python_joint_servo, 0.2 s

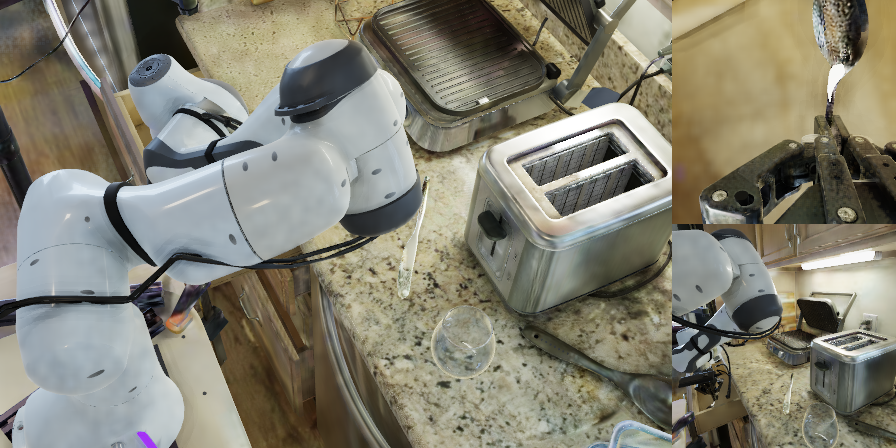R joints -12 71 60 -134 -108 119 57, 239 381 -114, 17 -2 -99, -90 40 -16, 6. Camera 47 -547 1052, 25 55 -80, 91 -42 0
arm.servo_j([-0.213, 1.240, 1.041, -2.332, -1.884, 2.069, 0.997])
arm.gripper.move(0.006)

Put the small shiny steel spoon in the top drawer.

arm.servo_j([-0.131, 1.248, 1.005, -2.264, -1.912, 2.020, 0.986])
arm.gripper.move(0.000)
